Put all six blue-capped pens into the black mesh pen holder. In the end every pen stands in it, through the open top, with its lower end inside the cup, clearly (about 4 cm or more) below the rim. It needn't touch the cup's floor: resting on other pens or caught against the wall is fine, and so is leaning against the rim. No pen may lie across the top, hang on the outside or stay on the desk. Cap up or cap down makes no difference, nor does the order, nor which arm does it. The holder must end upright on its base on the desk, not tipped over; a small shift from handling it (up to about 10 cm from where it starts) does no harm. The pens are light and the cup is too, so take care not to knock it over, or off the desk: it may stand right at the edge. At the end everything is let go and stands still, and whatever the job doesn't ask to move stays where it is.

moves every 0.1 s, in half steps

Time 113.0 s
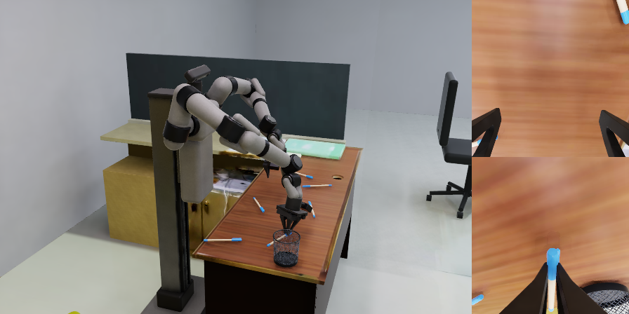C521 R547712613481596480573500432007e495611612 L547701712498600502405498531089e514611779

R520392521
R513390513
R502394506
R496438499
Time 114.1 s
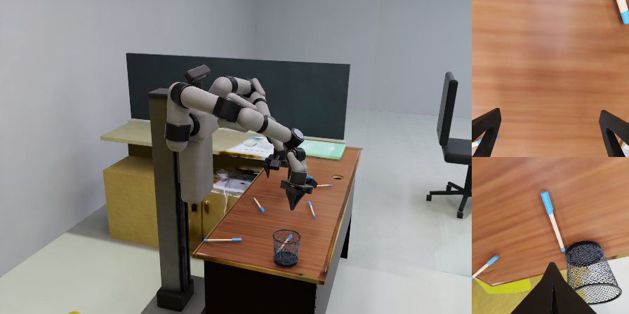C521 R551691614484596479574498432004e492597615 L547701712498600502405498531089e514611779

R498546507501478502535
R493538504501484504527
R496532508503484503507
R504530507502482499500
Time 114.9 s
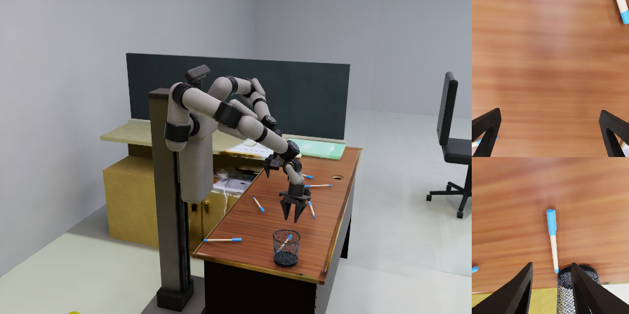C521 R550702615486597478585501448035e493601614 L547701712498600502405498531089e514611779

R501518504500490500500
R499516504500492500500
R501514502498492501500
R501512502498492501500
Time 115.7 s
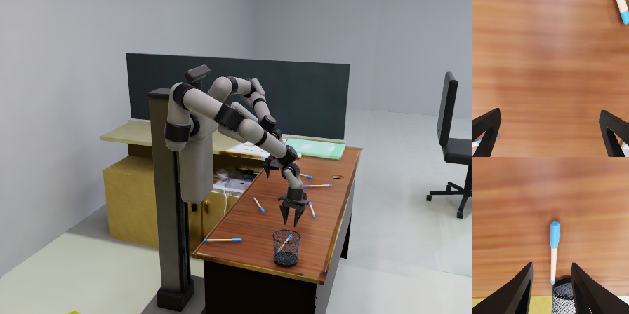C521 R550707616486596477589502455035e494603614 L547701712498600502405498531089e514611779

hold
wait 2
R502506499
R501510497
R499514498
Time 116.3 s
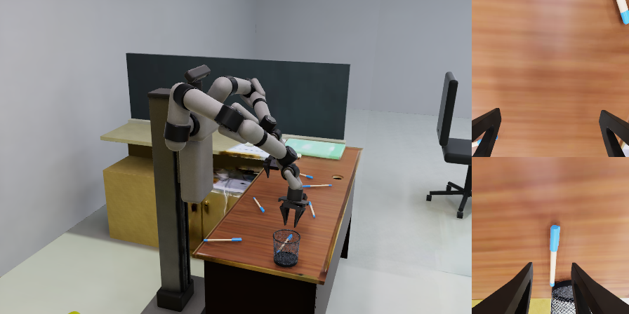C521 R550708617487596477590502456035e494604614 L547701712498600502405498531089e514611779

R500512494
R500512494
R502512493
R501512496
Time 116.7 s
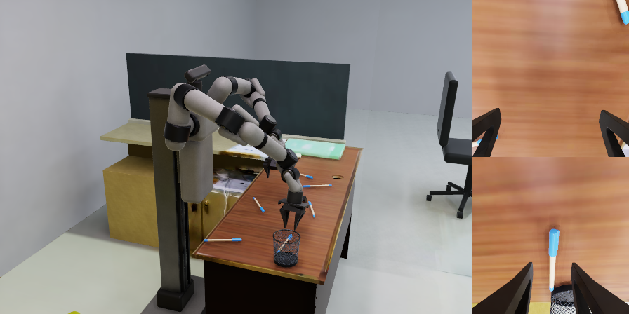C521 R550710616487596477590502456035e495606614 L547701712498600502405498531089e514611779

R501512496
R501512496
R501510496
R501510496
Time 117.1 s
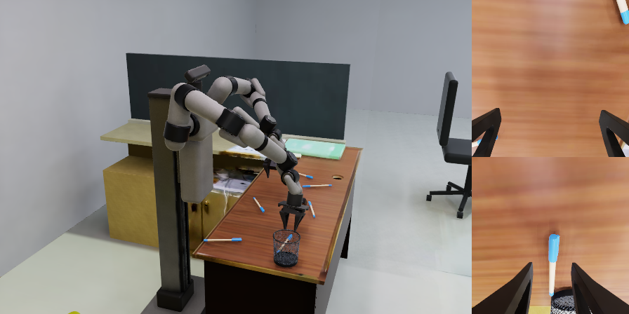C521 R550713616487596477590502456035e495607614 L547701712498600502405498531089e514611779

R501510496
R500512494
R500512494
R500512494499500498500
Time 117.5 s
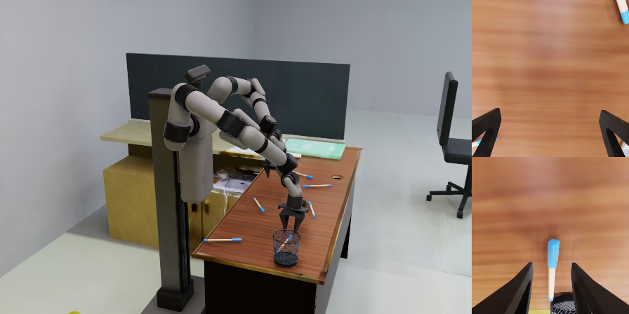C521 R550715616487596477590502456035e495609614 L547701712498600502405498531089e514611779

R500512494
R498512494
R498510492
R499510492
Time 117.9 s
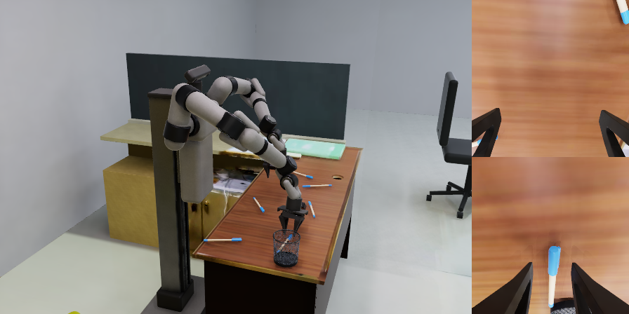C521 R549717615488597477590501456035e496610613 L547701712498600502405498531089e514611779

R499510492
R500508494
R500506494
R500504494
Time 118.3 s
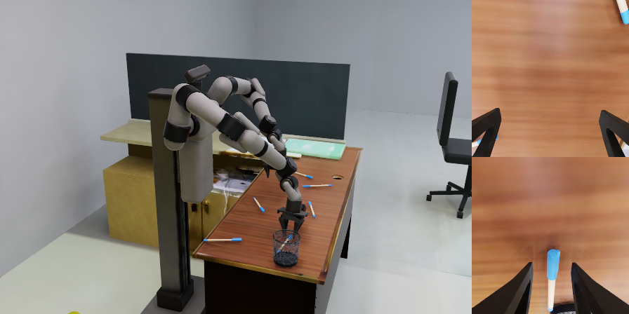C521 R549719615488597477590501456035e496611613 L547701712498600502405498531089e514611779

R501504496
R501506496
R501506496
R501506497
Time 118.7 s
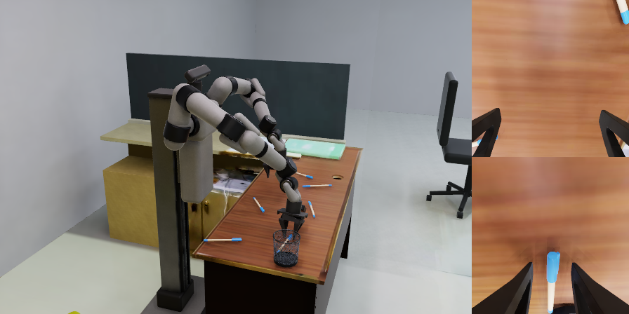C521 R549719614488597477590501456035e496612613 L547701712498600502405498531089e514611779

R500500500
hold
R500498500
R498496501
R498496501
R497496499
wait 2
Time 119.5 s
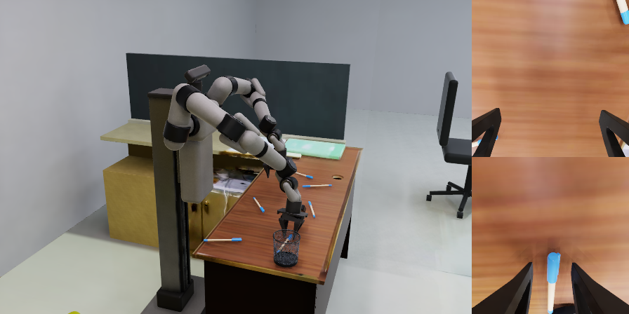C521 R549719615488597477590501456035e496612613 L547701712498600502405498531089e514611779

R497498499500500500466
R497498499500500500466
R499498498500500500481
R499498498500500500494
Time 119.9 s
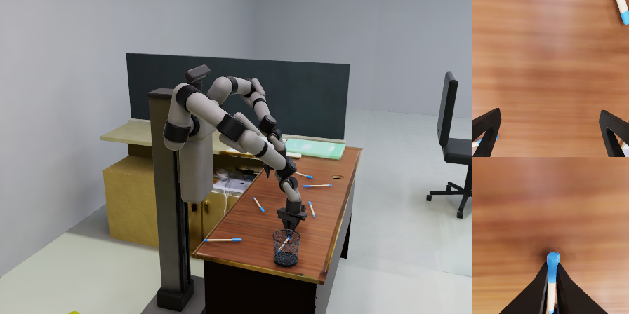C521 R549719615488597477590501457007e496612613 L547701712498600502405498531089e514611779

R498500501500500500494
R498500501500500500494
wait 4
R503494503
R506488506
R504490507
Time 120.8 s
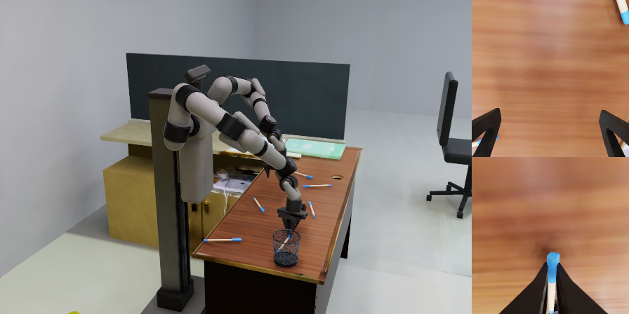C521 R549718614489596476590500456007e495611613 L547701712498600502405498531089e514611779

R502494506
R499500504
hold
R501500504
R499500504
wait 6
R502468508501502502494
R505434515501504502494
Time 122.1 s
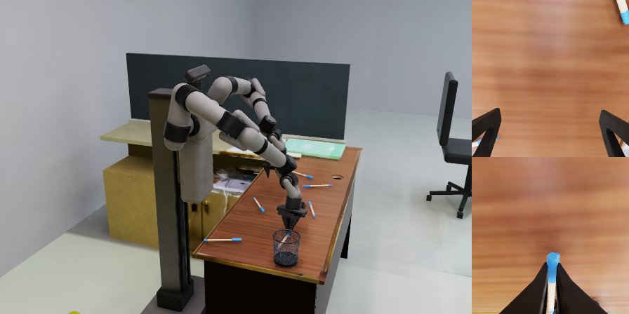C521 R549714616486596477590502456007e495608614 L547701712498600502405498531089e514611779

R516414516
R518414517
R512410511
R507402502
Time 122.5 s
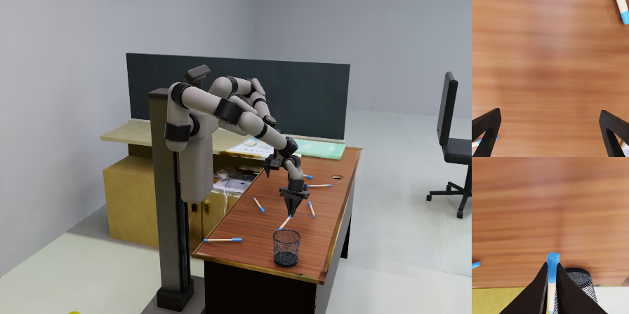C521 R550697620486596477590503456007e493597616 L547701712498600502405498531089e514611779

R506394494
R506394492
R505438496
R505478496
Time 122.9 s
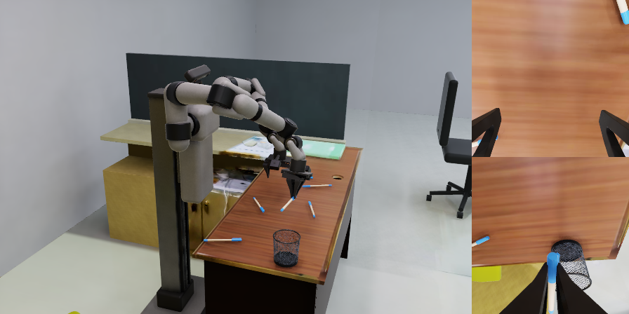C521 R552681619488596476589500455007e487587618 L547701712498600502405498531089e514611779

hold
R498504501
R498504501
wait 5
R499500496500502500494e497500499
R494498487503506497494e489496493
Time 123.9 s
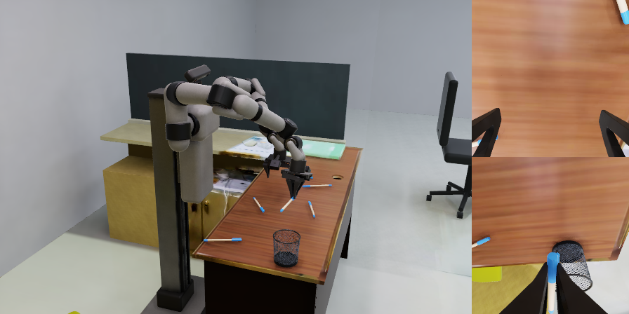C521 R551681620487597478589502454007e487587617 L547701712498600502405498531089e514611779

R488496477508512493494e476490485
R484492459510518486494e461484477
R484482451511522482494e450480474
R481478447513528477494e440478471
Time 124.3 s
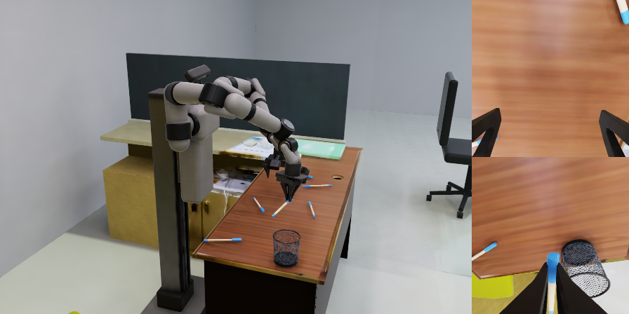C521 R547681614492599489582500443007e479584613 L547701712498600502405498531089e514611779

R482474445516534472494e429478471
R481468441517540469494e421478471
R482460439518544465494e414480476
R481454437517548461494e409482479
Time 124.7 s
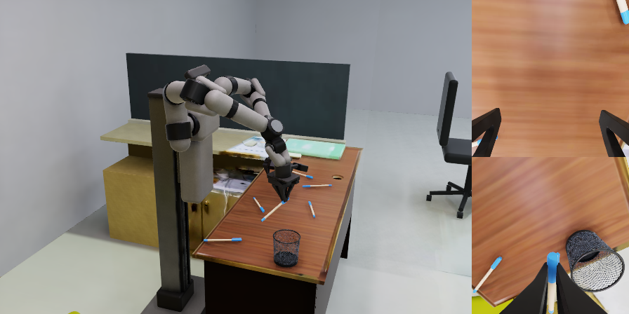C521 R542676604512599503562495421007e464581608 L547701712498600502405498531089e514611779

R483450434514552460494e406488482
R482446432515554461494e407492486
R478446432515556461494e411496491
R475448430512556465494e415500496
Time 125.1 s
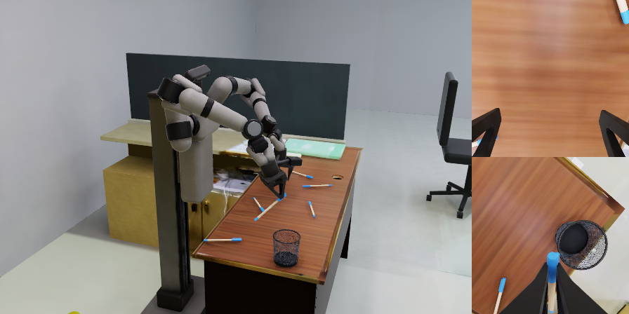C521 R537667592539592505525494403007e447580605 L547701712498600502405498531089e514611779

R472452435511552469494e424502500
R474456441508546474494e434504503
R475464449506538479494e446506503
R479472463506530485494e459506503
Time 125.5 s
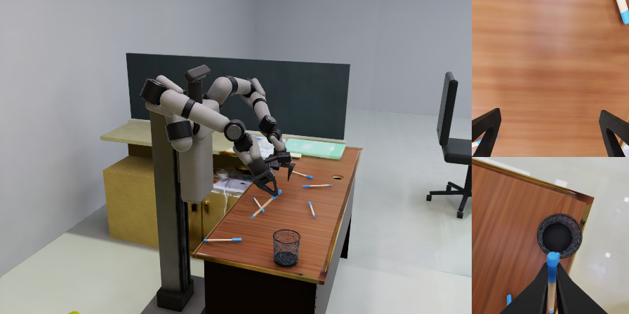C521 R533660582554584497495500400007e435580605 L547701712498600502405498531089e514611779

R486484475501518491494e476504504
R496490487499508496494e490500501
R501494496
R501494496
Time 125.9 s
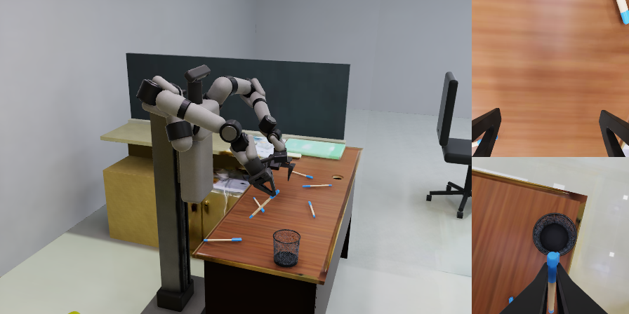C521 R531659580556583495490501401007e432581605 L547701712498600502405498531089e514611779

R501494496
R501494496
R501494496
R501496497
R501496497
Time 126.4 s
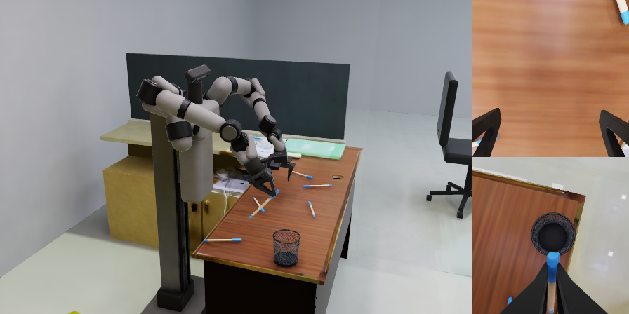C521 R531659580556583494489501401007e433581605 L547701712498600502405498531089e514611779

hold
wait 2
R526492496498500488494
R552486491497500478494
R558488491497500472494
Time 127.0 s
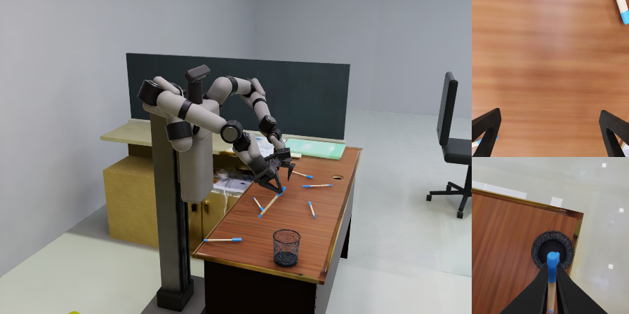C521 R538656579565576493489500401007e433581605 L547701712498600502405498531089e514611779

R552494491496500470494
R535502491496500468494
R521512493495500466494
R499534498496500468494
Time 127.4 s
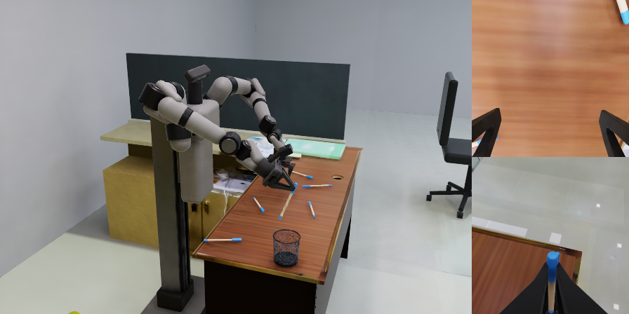C521 R547654578583555491490500401007e435584602 L547701712498600502405498531089e514611779

R484552497497500472494
R487566498499500485494
R496572499
R499574503
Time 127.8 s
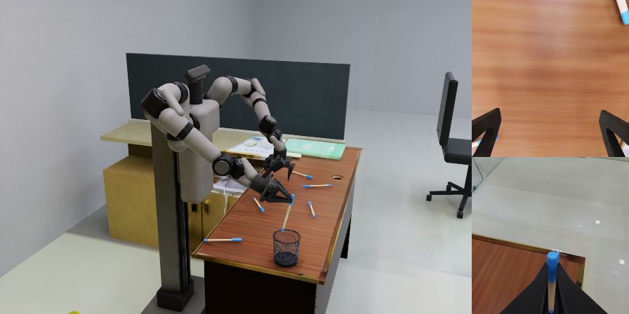C521 R546665578588546491489501401007e438589599 L547701712498600502405498531089e514611779

R496576499
R489580497
R489580499
R490578501
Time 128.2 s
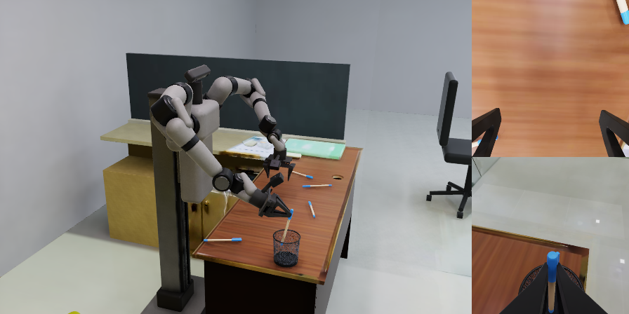C521 R545676578588546490489500401007e444593596 L547701712498600502405498531089e514611779

R490576501e528540482
R490550501499498504516e513528487
R493522498499500503516
R498500494498500501513
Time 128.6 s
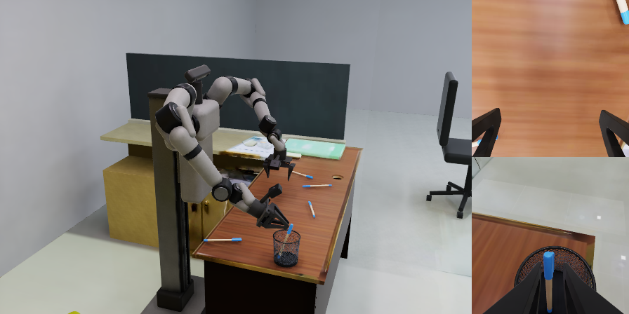C521 R543686579587548491489501401020e448598594 L547701712498600502405498531089e514611779

hold
hold
hold
hold
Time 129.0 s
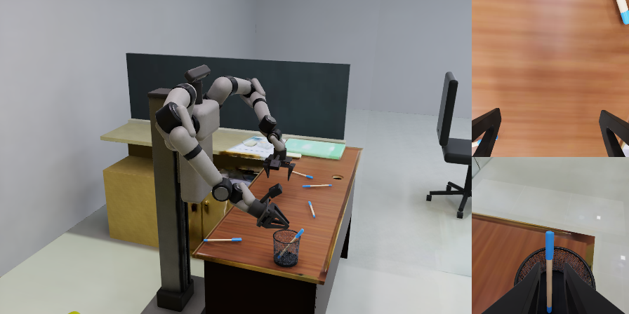C521 R544686578587548491489500401021e447598594 L547701712498600502405498531089e514611779

R487468498500500500514
R475436500500500500514
R460408507499500498508
R446406509
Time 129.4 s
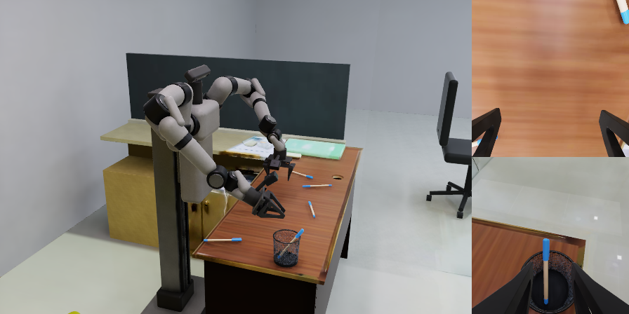C521 R538673578587548490489499401034e436592598 L547701712498600502405498531089e514611779

R434408511
R429406508
R456444506
R484480503
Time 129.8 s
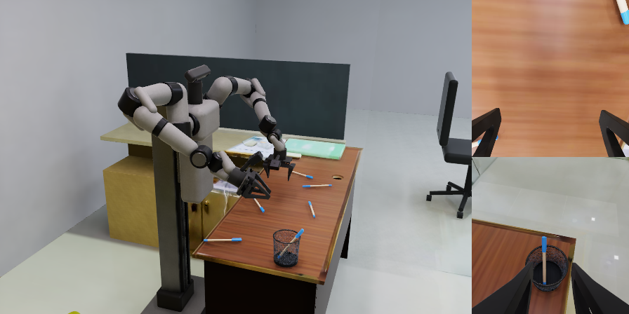C521 R527658578587547488487499401035e416588607 L547701712498600502405498531089e514611779

R499506511
R499508509
R499508509
R499508509
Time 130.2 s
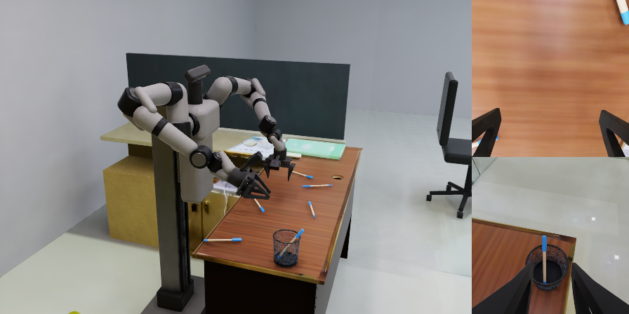C521 R527659578587548488488499401035e416588607 L547701712498600502405498531089e515611779

R500506506
R502502506
R501502504
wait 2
R499510504501500504500e506500498
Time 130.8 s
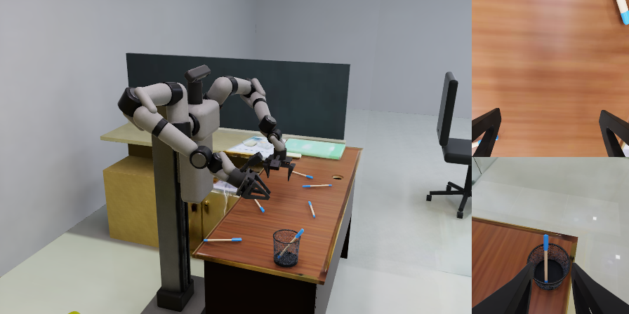C521 R527659579587548489488499401035e416588607 L547701712498600502405498531089e515611779

R500538513505500515500e520496491
R497574522509500533500e543494484
R489604531510502549500e564492477
R473624539507502561500e582494475
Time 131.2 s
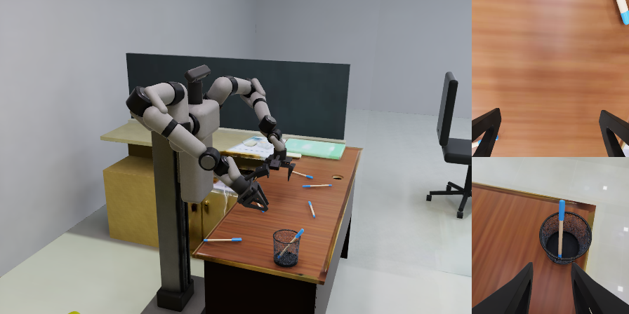C521 R525676586572570495490503401035e426587603 L547701712498600502405498531089e515611779

R460626551506498568500e593498476
R445620562503494573500e601502481
R432604567502490575500e605506486
R428582564498486570500e601510494
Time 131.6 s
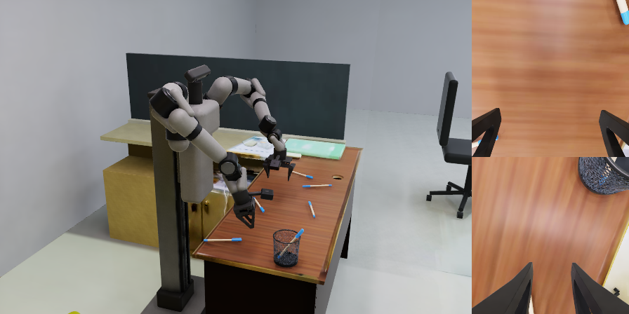C521 R514697598533594501493503400035e444588600 L547701712498600502405498531089e515611779

R428560555496484564500e590514500
R435540547497484554500e577514504
R452524533497488541500e559512506
R473510513495492525500e535508505
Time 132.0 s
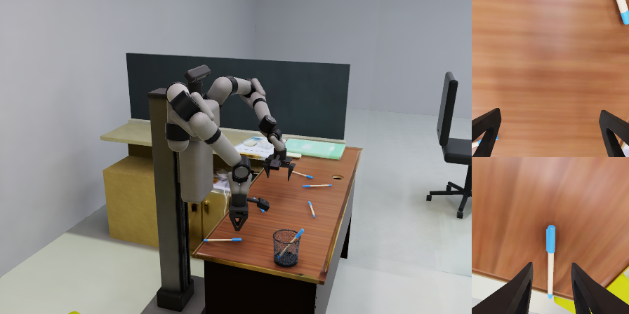C521 R500707610493600502505502400035e459590600 L547701712498600502405498531089e514611779

R489504499495498510500e513504502
R501498491
R503498491
R503498491
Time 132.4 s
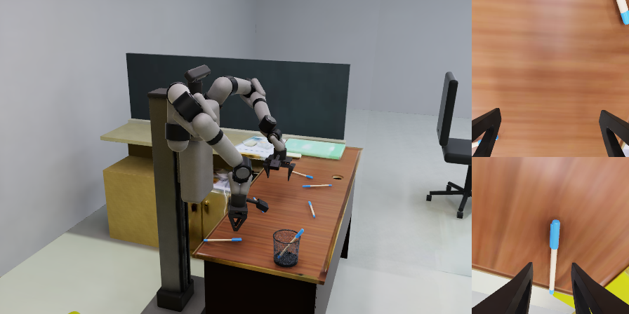C521 R499707611490599501506502400035e461591600 L547701712498600502405498531089e514611779

R503498489
R503496491
R502498493
R501498496
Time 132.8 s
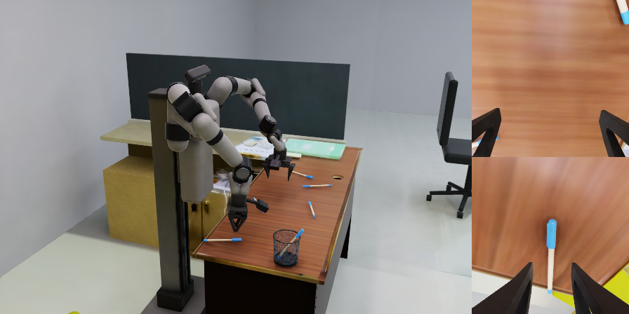C521 R499707610490599500505500400035e461591600 L547701712498600502405498531089e514611779

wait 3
R502504499
R502508499
R503512501
R503514503
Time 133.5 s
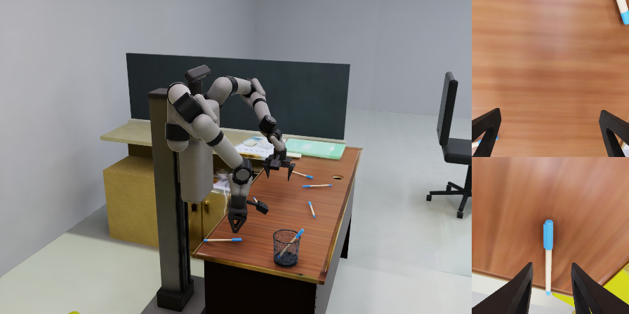C521 R499708609489599500505500400035e462592600 L547701712498600502405498531089e514611779

R503514503
R503512503501500497500
R505512503
R503512501
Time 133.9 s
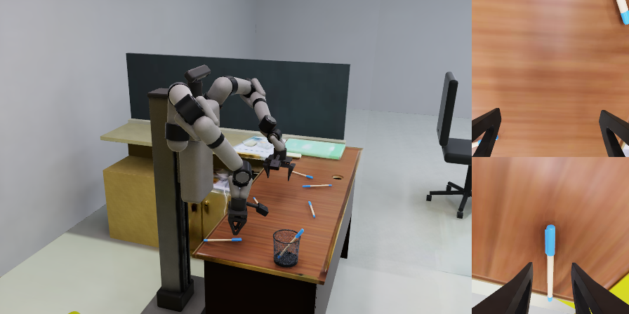C521 R499711610490599500504501400035e463593600 L547701712498600502405498531089e514611779

R503514501
R505512503
R503512501
R503512501
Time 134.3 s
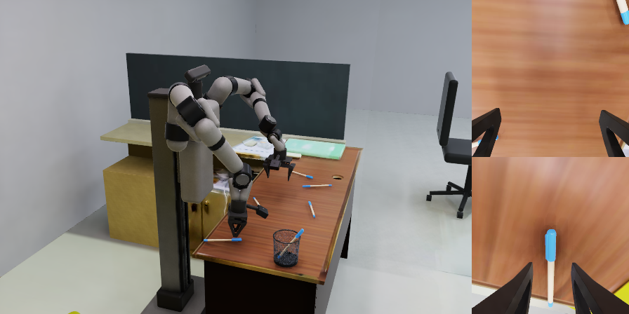C521 R499713610490599501504501400035e464594599 L547701712498600502405498531089e514611779

R503514501
R503514501499500498500
R502514499
R502514499
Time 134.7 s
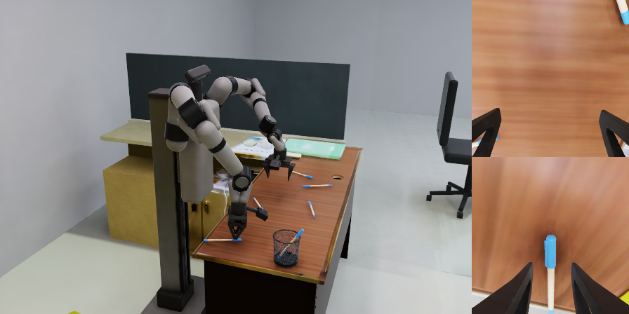C521 R499715610490600501503501400035e465596599 L547701712498600502405498531089e514611779

R500514500
R501514502
R500512500
R502512499
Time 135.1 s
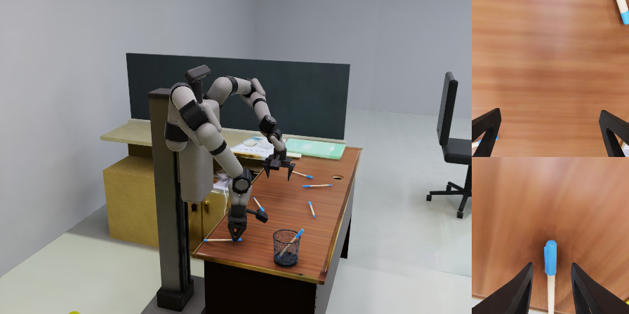C521 R499718610490600501503501400035e466597599 L547701712498600502405498531089e514611779

R500510500
R501508502
R501508502
R502508499
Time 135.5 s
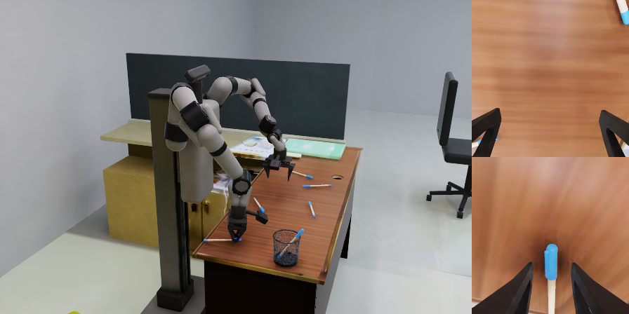C521 R499719610490600501503501400035e467598598 L547701712498600502405498531089e514611779

R502508499
R502506499
R501506502
R502506499
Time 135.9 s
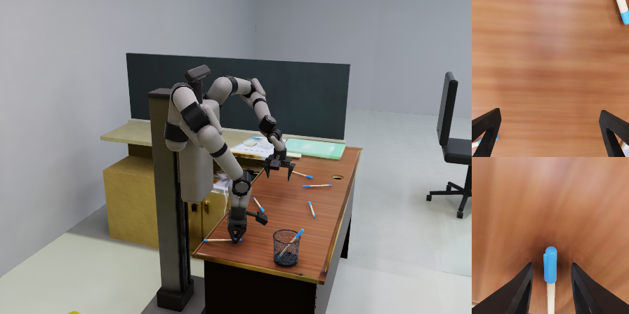C521 R499720610490600501503501400035e467599598 L547701712498600502405498531089e514611779

R502508499
R500500500500500500500
hold
R500498500
R500496500
hold
R499498503500500500466
R500500500500500500466
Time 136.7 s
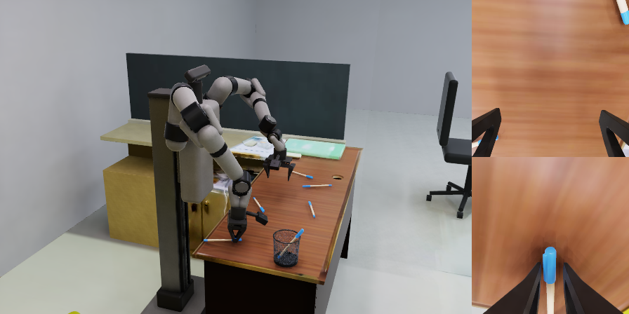C521 R499720610490600500503500400020e467599598 L547701712498600502405498531089e514611779

R499500503500500500481
R499500503500500500494
R500500500500500500494
R499500503502500499494
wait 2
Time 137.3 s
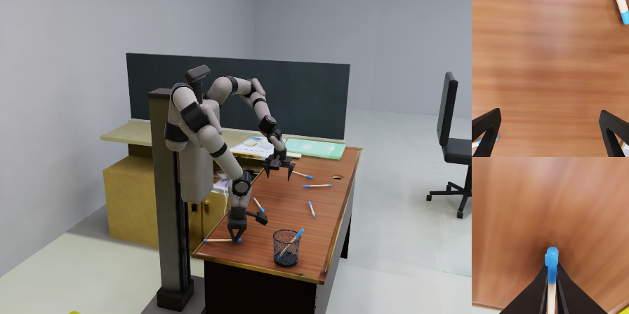C521 R499719609490600500502500400007e466598598 L547701712498600502405498531089e514611779

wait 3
R505470503500498500494
R508442504
R510410499
R512394498
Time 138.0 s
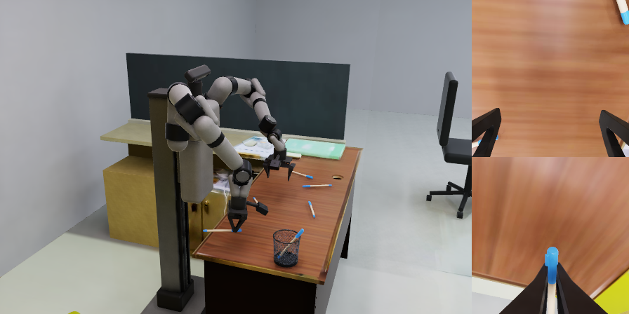C521 R499707610489599499504500400007e462592600 L547701712498600502405498531089e514611779

R515430499
R510476499
R494504502
R492506503
R494504502
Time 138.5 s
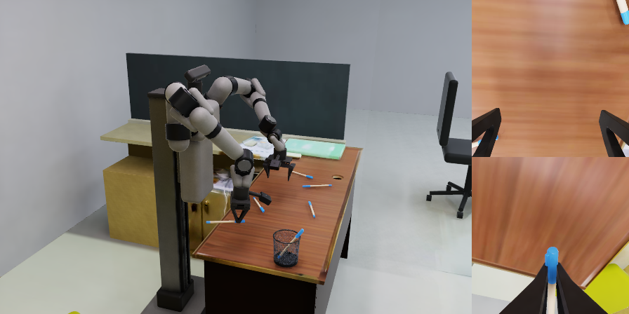C521 R502700609492600499504499400007e458587601 L547701712498600502405498531089e514611779

R494504502
R496504501
hold
hold
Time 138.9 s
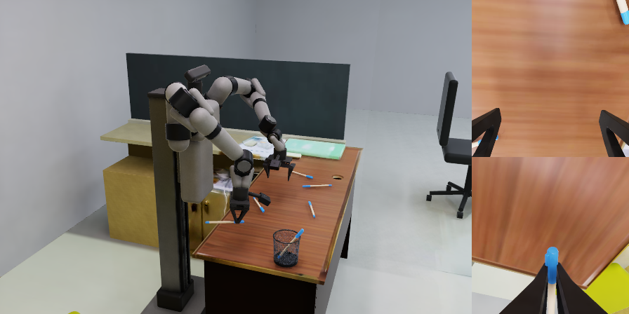C521 R501701610491600500504500400007e457587601 L547701712498600502405498531089e514611779

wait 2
R524486484501504489494e488494502
R583444439499514460494e453480503
R641380380496522425494e408468507
R663316341492522404494e380466514
